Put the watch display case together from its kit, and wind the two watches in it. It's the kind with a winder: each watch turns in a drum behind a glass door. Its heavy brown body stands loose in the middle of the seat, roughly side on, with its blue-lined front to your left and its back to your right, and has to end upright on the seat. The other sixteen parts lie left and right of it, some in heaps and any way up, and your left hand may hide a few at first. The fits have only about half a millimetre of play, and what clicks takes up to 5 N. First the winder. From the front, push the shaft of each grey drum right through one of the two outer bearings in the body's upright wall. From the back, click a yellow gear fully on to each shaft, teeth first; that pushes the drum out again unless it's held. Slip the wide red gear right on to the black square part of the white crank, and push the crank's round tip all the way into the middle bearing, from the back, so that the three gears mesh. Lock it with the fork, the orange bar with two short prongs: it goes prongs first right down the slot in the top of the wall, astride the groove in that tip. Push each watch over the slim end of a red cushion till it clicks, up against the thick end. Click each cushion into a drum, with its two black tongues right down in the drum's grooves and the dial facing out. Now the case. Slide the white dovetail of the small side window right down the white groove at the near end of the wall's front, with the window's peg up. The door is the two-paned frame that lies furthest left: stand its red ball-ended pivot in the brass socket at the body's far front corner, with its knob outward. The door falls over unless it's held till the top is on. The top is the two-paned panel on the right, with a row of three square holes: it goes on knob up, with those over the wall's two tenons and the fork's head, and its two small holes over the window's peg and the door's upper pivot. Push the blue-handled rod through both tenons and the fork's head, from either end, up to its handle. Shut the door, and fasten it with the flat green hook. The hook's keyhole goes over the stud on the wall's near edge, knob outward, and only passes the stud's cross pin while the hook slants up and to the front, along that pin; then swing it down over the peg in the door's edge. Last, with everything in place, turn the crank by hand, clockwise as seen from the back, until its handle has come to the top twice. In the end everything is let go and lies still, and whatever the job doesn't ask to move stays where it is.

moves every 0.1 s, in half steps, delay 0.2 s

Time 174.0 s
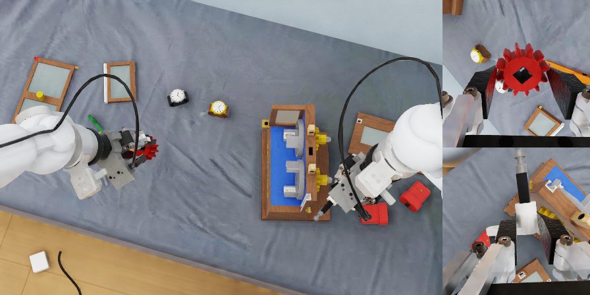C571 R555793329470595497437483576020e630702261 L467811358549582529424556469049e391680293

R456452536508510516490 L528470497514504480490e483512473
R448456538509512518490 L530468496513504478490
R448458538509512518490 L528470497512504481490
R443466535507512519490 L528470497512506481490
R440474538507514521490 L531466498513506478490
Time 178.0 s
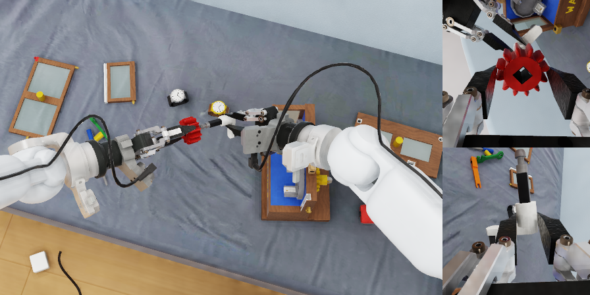C571 R505794366429556543500440580020e610730263 L490786358585534540461592503049e390686291

L504504501
L504502501
L502502501
L503502503
L505504503
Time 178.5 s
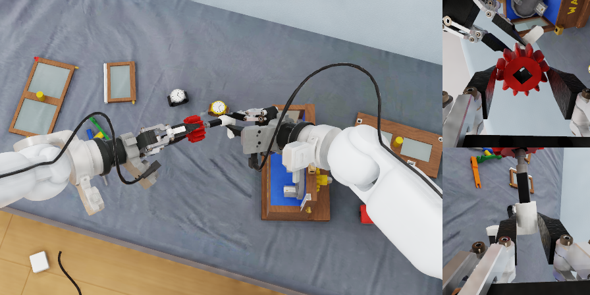C571 R505794366429556543500440580020e610731263 L491787359585534540462592503049e391687293

L505504503
L505504503
L505502503
L512506505
L517508508
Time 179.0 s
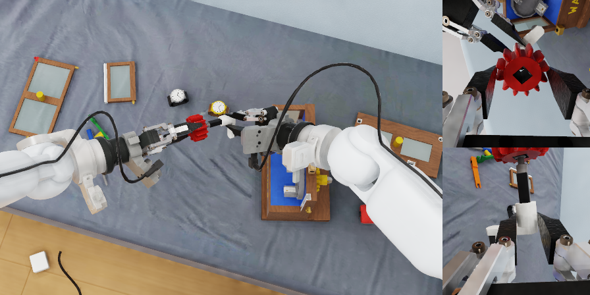C571 R505794366429556543500440580020e610731263 L492788360585534540462592503049e392687294

L521510509
L521510511
L521508509
L517508508
L512506507
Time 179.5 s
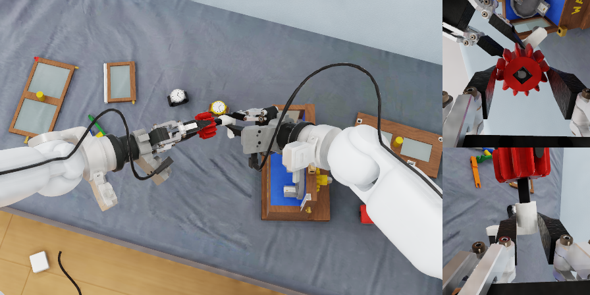C571 R505794366429556543500440580020e610731263 L497789362585534540462592503049e395689297

L512506505
L512506505
L510504506
L509504504
L509504504
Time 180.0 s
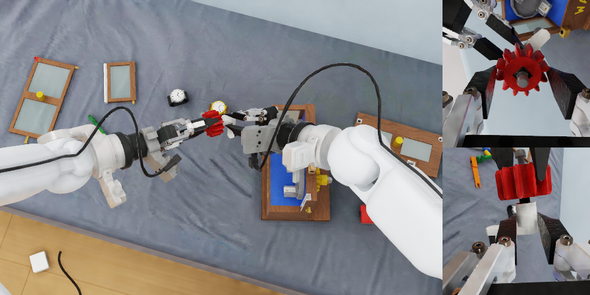C571 R505794366429556543500440580020e610731263 L500791363585534540462592503049e397691299

L505502503
hold
hold
hold
L502500501500500500514
L502500501500500500510
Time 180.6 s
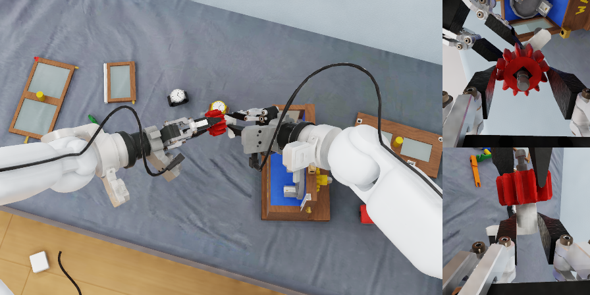C571 R505795366429556543500440580020e610731263 L501791364585534540462592503049e398691300

L500500502500500500509
hold
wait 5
L483494492
L471488485
L479490489
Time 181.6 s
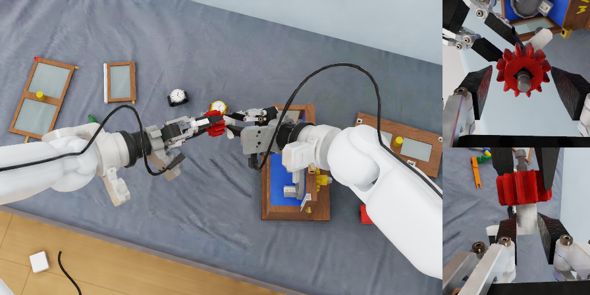C571 R505794366429556543500440580020e610731263 L501791364585534540462592503058e398691299

L483490492
L483488490
L479488489
L485490491
L492492494
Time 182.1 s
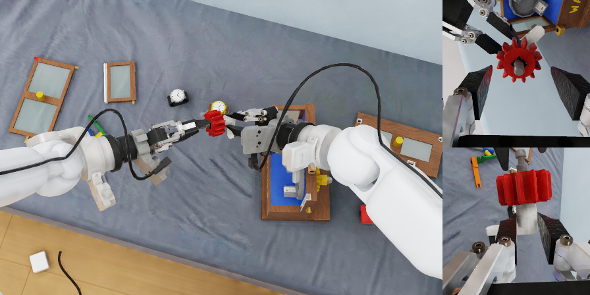C571 R505794366429556543500440580020e610731263 L495789361585535540461592503058e394689296

L495492495
L492492494
L490492494
L490492492
L494492493
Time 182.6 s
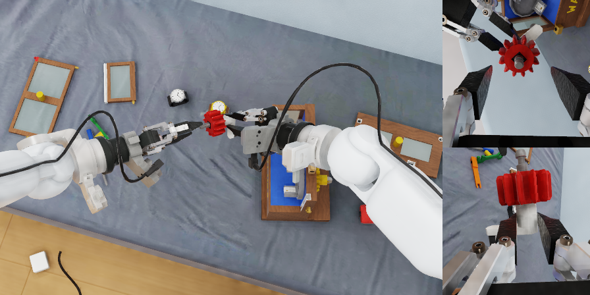C571 R505794366429556543500440580020e610731263 L492788360585534540461592503058e392687294

L499494496
L502496500
L504496499
L504498499
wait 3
R500480500497502497490 L496506501501506506500
R500462500494502493490 L490514501502510510500
R496432499494500491490 L480520509504514516500
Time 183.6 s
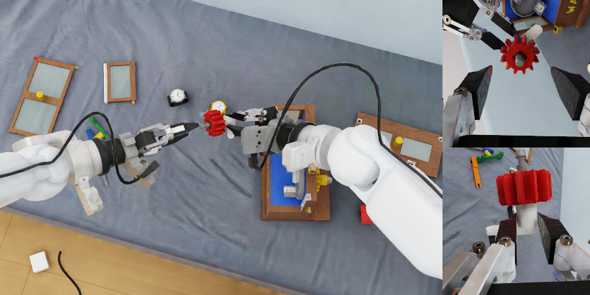C571 R505794366430557543500440580020e610730263 L491787359585535539461592503058e391686292

R499418502491502490490 L475526508505518519500
R499428504494502493490 L480518511506514515500
R507432502496502491490 L478524512507516519500
R519438495490504486490 L473534507506524525500
R536442495490504486490 L469536514509526527475
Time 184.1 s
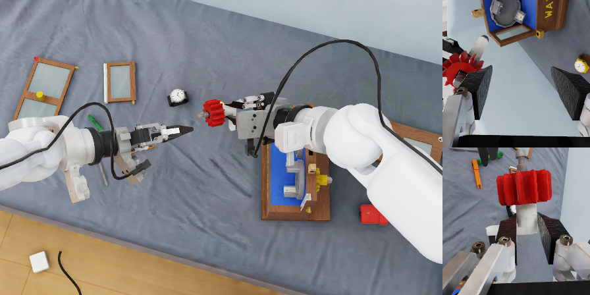C571 R505781366436566540497447585020e613723267 L487793359585545529450586513058e393685295

R552460495491504488490 L467536517509526527475
R568494491491506490490e525486485 L470532512506524525482
R571508488491506490490e525496477 L474526513507520521495
R564516486492504492490 L480522511506518517500
R564516486492504494490 L479522507504516517500
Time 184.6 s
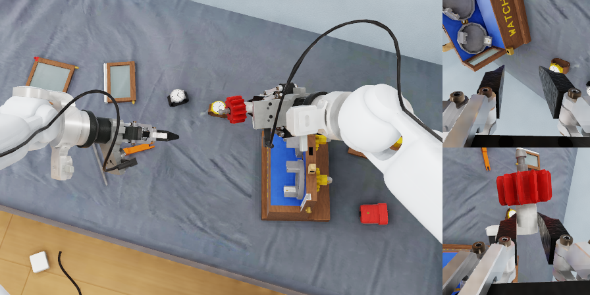C571 R517774364446576536495455589020e617716268 L480801360578562513438572531034e397684300

R569518487492504494490 L480522509504516517500e514502513
R573520486492504492490 L478524510505518519500
R545512491495504495490 L488514509505510511500
R547514490495504495490 L490514509504510509500
R559518487492504494490 L481522505504516516500
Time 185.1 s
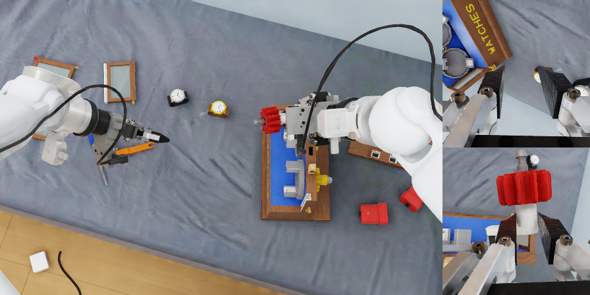C571 R533779360452582532496461592020e623714263 L475807361569572505433560544033e401683304

R574524483490504492490 L479524507505518519500
R548514492495504495490 L490510509503510512500
R548514492495504495490 L487514507502510510500
R559516487492504494490 L479522505506516515500
R577522485490506492490 L477524508507518519500
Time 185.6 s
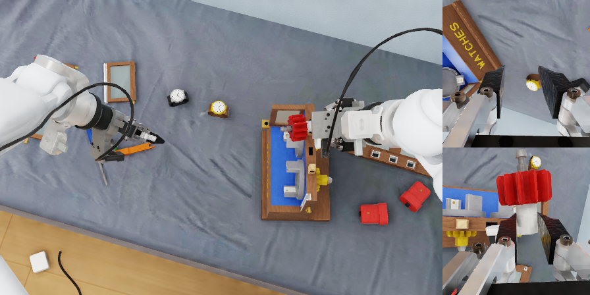C571 R545783358457585529497467594020e627712259 L471811362560580500433551553033e405683308

R549514492495504495490e509504485 L489512507503510512500
R547516490495504495490e507506486 L487512507503510512500
R554520486491506496490 L479522505504516516500
R571526486490508492490 L479524507504518517500
R565538488488508493490 L480526509507520519500
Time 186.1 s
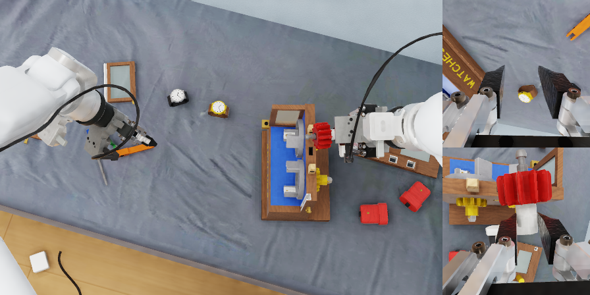C571 R558788355462589525499472596020e629712256 L467816363550587496435541564033e409682311

R554550486485508491490 L476528510507522521500
R541546490488508493490 L481522507504516517500
R521554493488508495490 L482520509504516517500
R511568493486508493490 L477524508507520519500
R506570490486508493490 L479522507507518519500
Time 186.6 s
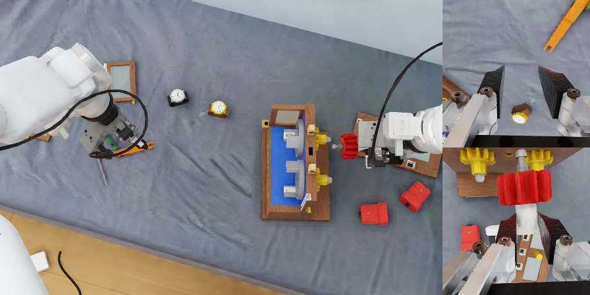C571 R572798353470594519505482598020e629712257 L461823364532594492442526577033e417683316

R500564494488506495490 L477526508505520521500
R501560496488506495490 L475528508505522521500
R499546496491506496490e472524513 L483522506504516516500e521510509
R491532496493504498490e478522510 L480524503504516517500
R483522498 L481526505506516517500
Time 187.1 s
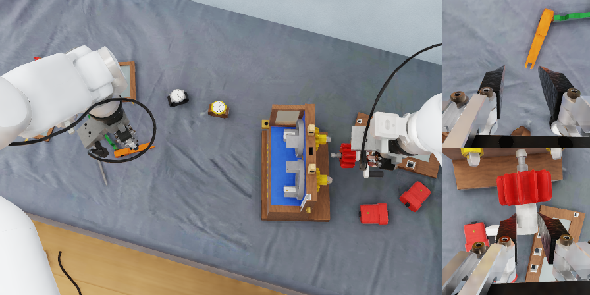C571 R573812352476596511510491599020e623716261 L456829366516598493452514587033e424683320

R483518498496502499490 L486522502504516516500
R483510498 L484518500503512514500
R481504499 L486514503502510510500
R481502497 L488514501502508508500
R481502497 L490514501502508508500
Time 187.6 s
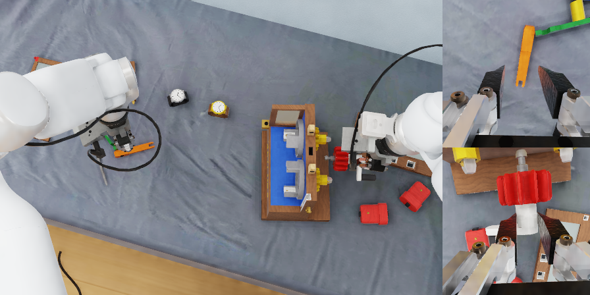C571 R570817352478597509512493599020e619719264 L452833367502600496463504593033e429685321

R485502498 L492510500501506506500
R491502498 L492510500502506508500
R497502497 L488512503502508510500
R499502496 L494510500501506506500
R499502496 L496504499
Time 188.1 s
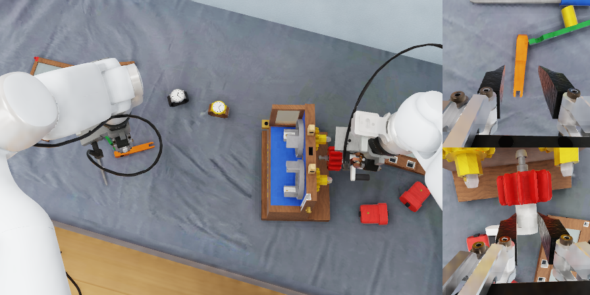C571 R568817352478597509512494599020e618720264 L450836367495600498470500595033e432686322

L496502499e509496504
L496502499e509496504
hold
L501498504
hold
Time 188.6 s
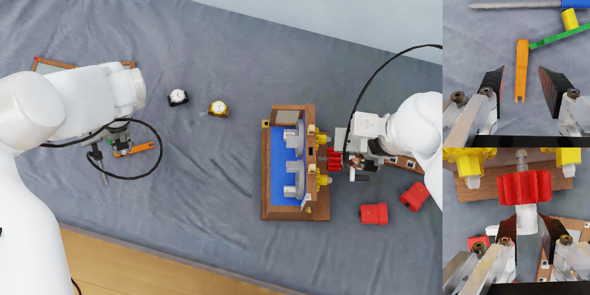C571 R567817352478597509512494599020e618720264 L449837367494600498471500596033e434686323

hold
hold
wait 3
R496498499502500500490 L500514500
R492498500503500497490 L499530502
R488498501 L497540497
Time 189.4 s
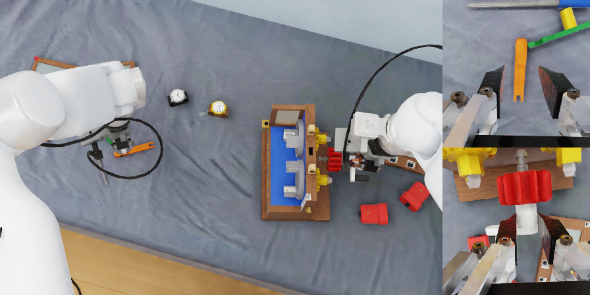C571 R567817352478597509512494599020e618720264 L449837368494600499470499596033e434687323

R486498502503498497490 L499540496
R488498503 L501534496
R490498501 L501530496
R496500501 L501524496
L499522496
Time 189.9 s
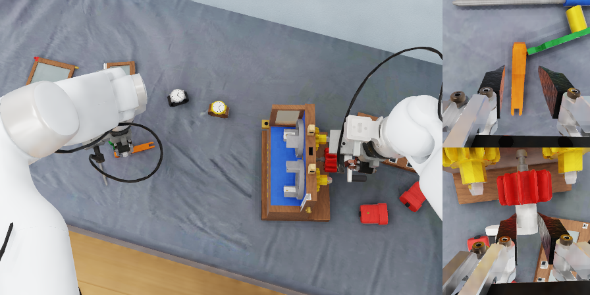C571 R566817352480597511511492599020e618720264 L449845368494600499471499596033e437693323

L501512496498500500468
L501506496498500500468
L501502498498500500479
L499502496500500500488
L499502496500500500487
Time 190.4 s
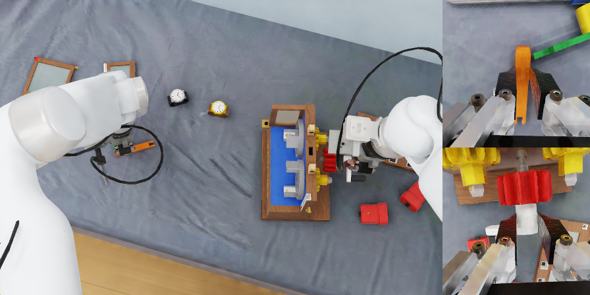C571 R565817352480597511511491599020e618720264 L449848368494600498471500596014e439697323

L499502494498500500487
L499502496
hold
hold
hold
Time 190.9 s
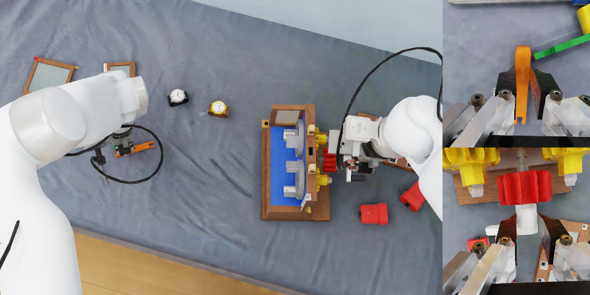C571 R565817352480597511511491599020e618720264 L449848367494600498471500596014e438696323

L500488498
L500476498
L500464500
L500462506
L501466504
L500472502
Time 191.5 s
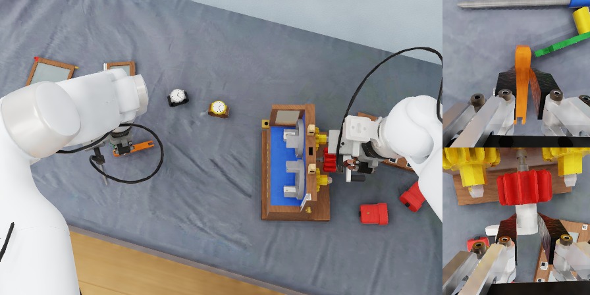C571 R565817352480597511511491599020e618720264 L449844367493600498471500596014e437693323

L500484502
L499486502
L498484500
L499480502
L499482502
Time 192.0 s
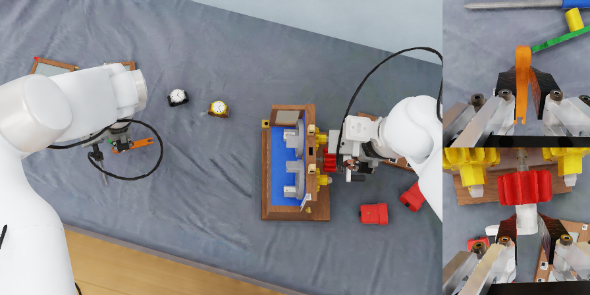C571 R565817352480597511511491599020e618720264 L449839367493600498471500596014e435688323

L499482502
L500488502
L500492502
L500496502
L499496502
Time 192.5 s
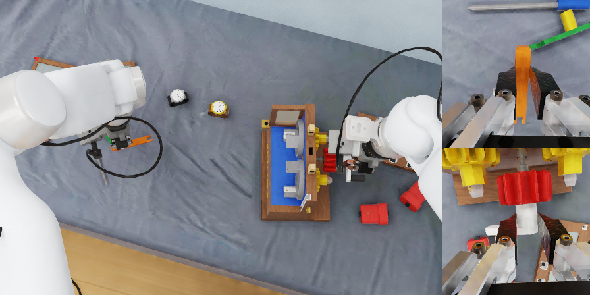C571 R565817352480597511511491599020e618720264 L449836367493600498471500596014e434686323

L499496502
L499496502
hold
hold
hold
hold
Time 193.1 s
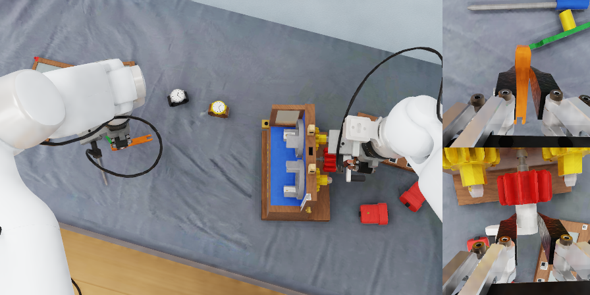C571 R565817352480597511511491599020e618720264 L449836367493600498471500596014e434685323

R498498500
R496498501500498502490
R494500501
R494500501
R494500501
R494498501
R492498500
R490498501
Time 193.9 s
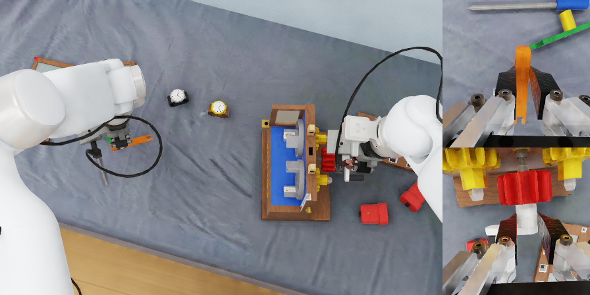C571 R564817352479597511511491599020e618720264 L449836367493600498471500596014e434685323

R486498502
R482498501
R482498501
R482498501
R482498501
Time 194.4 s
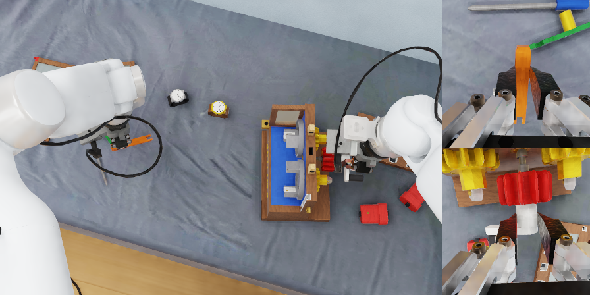C571 R564817352480597511511491599020e618720264 L449836367493600498471500596014e434685323

R482498501
R482498501
R482498501
R482498501
R482498501
R482498501
R482498501
R482498501
R482498501
R482498501
R488498501
R494498500
R500498500
R506500500
R508500500500502500490
R508500500498500499490
R502498500
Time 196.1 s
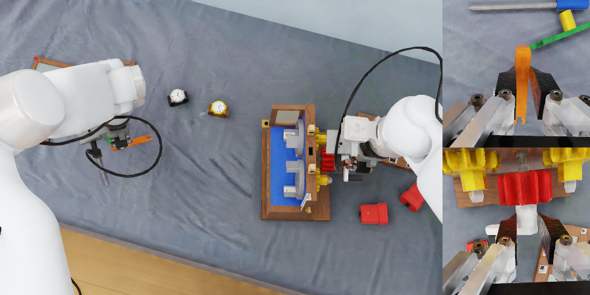C571 R565817352479597511511491599020e618720264 L449836367493600498471500596014e434685323

hold
hold
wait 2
R500498500498498499490
R498498499
R496498501
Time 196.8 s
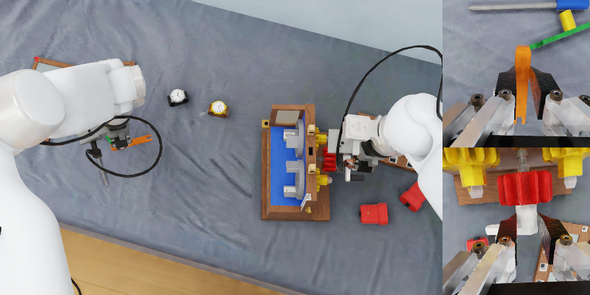C571 R565817352480597509510492599020e618720265 L449836367493600498471500596014e434685323

R496500499
R494500500
R492500500
R492500500
R492500500
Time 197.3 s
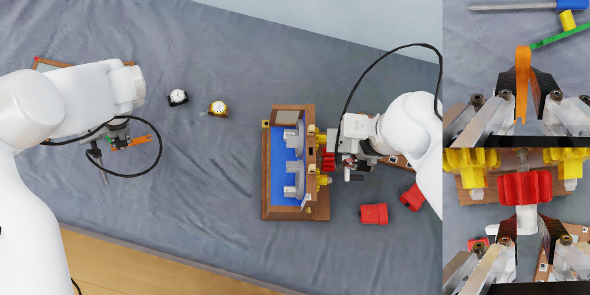C571 R564817352480598509509493599020e617720266 L449836367493600498471500596014e434685323

R489500499
R487500499
R488500501
R488500501
R492500500
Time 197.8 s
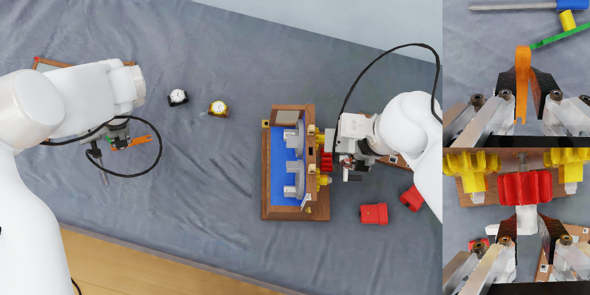C571 R563817352480598509510493599020e617720266 L449836367493600498471500596014e434685323

hold
hold
R492500500498502500490
R487500499
R485500500
R490500501
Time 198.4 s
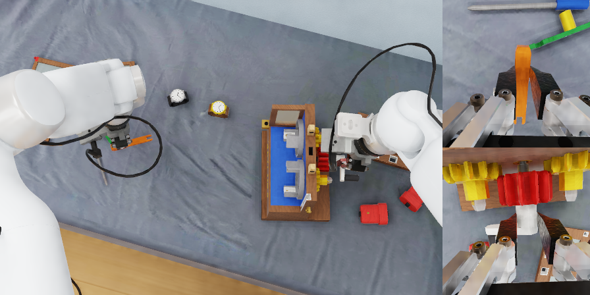C571 R561817352480598508510494599020e616720267 L449836367493600498471500596014e434685323

R490500501
R490500501
R494500500
R494500500
R494500501
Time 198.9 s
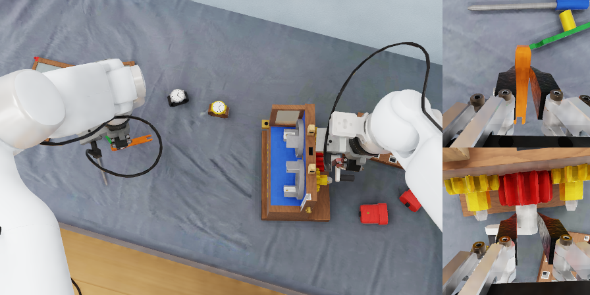C571 R560817352480598508510494599020e615720267 L449836367493600498471500596014e434685323

R494500501
R494500501
R494500501
R494500501
R494500501
R494500500
R494500500
R494500501
R494500501
R496500501
R496500499500500498514 L506498499501492496490
R494500500500500498510 L512494497500486492490
R494498500500498500508 L518488498499478488490
R506500500 L525484500498472486490
R514484498 L529482499500468484490
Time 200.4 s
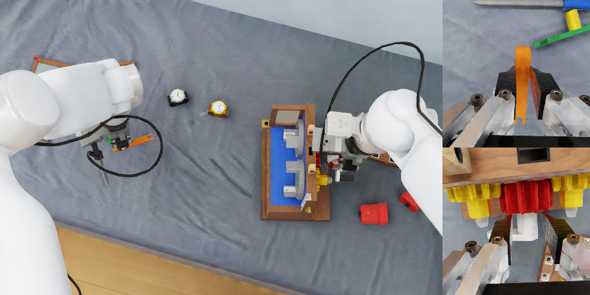C571 R558816352480598508509494599029e615720268 L451835366499600497462502592014e430685322

R516466496 L531480498500466484490
R512456497502498500500 L530480496498466482490
R508454498503496503500 L532480498499466482490
R506464499504490507500 L530480496500466484490e472490487
R507474502506486509500 L531482490498466482490e474490488
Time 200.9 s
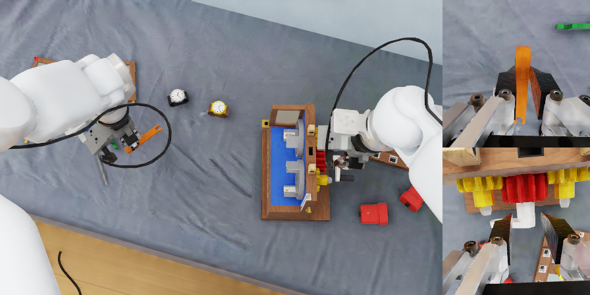C571 R560811351480598508509493599029e617718267 L457830366513599498439510579014e423684319

R504480501507480511500 L530480495498466482490
R502480501508476515500 L528480497498466482490
R505476503508474516500 L534478496496466483490
R509474504510474516500 L535480491495466481490
R509464504510474516500 L537478491493468481490
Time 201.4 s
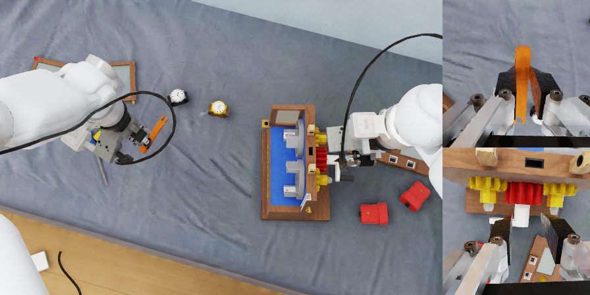C571 R559804351466594509489486598029e622715264 L466825365530595503419524553014e415683314

R509456504511472518500 L535480491493468481490
R510450508510474516500 L539476492493468481490
R510448508510476514500 L539478490491468480490
R508450508510478514500 L541476492491468480490
R510454508507482511500 L539476492491468480490
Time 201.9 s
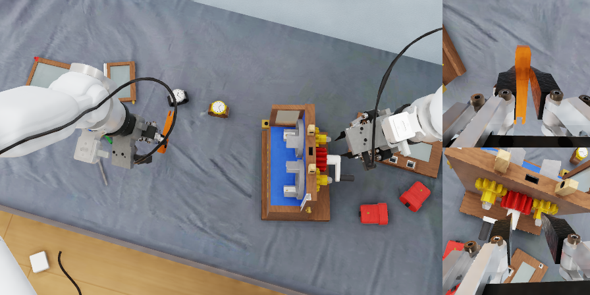C571 R559793352450586507468474591029e625713262 L476819363545589508413542525014e408683310

R510466506504488507500 L541474490491470480490
R506472507503490505500 L541476490489470480490
R503486503503496503500 L543476491486470479490
R501494504e507482504 L543476491484470479490
Re507478504 L543476491485472481490
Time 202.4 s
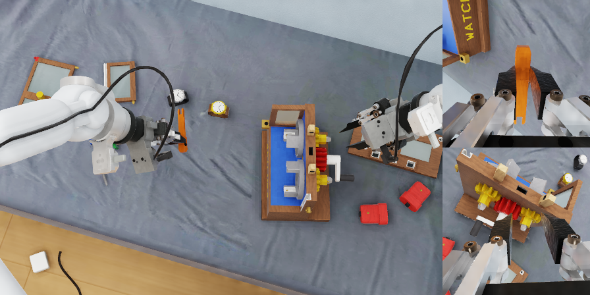C571 R560786353444582505460468586029e625711263 L485813362556581514418557498014e403685306

R505502497 L545474491482474480490
R503500497 L545474489480476478490
L543474491479476481490
L543476489477476481490
L545474491476478479490
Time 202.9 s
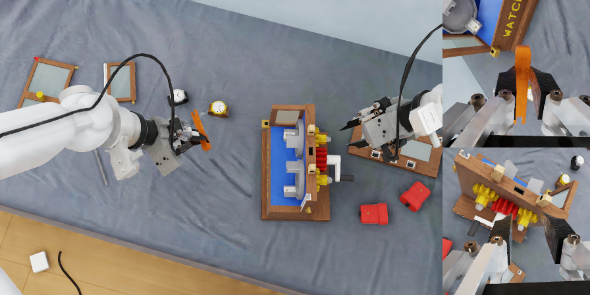C571 R560785353443582505460467586029e626708263 L496806360567572517434568469014e401686304

Re501484506 L545476491474480480490
Re502482508 L547476490474480480490
L548474492474482480490
L547476488472486480490
L548476492472488478490e509524502
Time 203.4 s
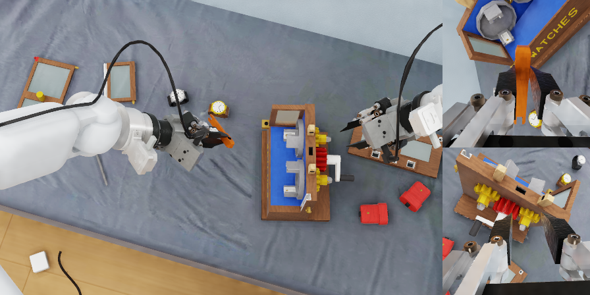C571 R560785353443582505460468586029e627707263 L507799358576563516456568441014e402689304

L544478495472488478490e509528502
L542480495472488478490
L544480495472490478490
Re501486506 L544480495471494476490
Re501486506 L544480495471496476490
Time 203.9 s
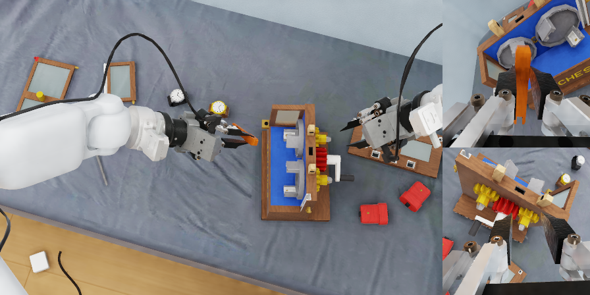C571 R560785353443582505460467586029e627706263 L519792356586550510477556421014e405693305

R504502501 L542482495471496476490
L544482495471498476490e523550500
L544484495471502476490e526560496
L545480499472502472490
L545482499473500474490
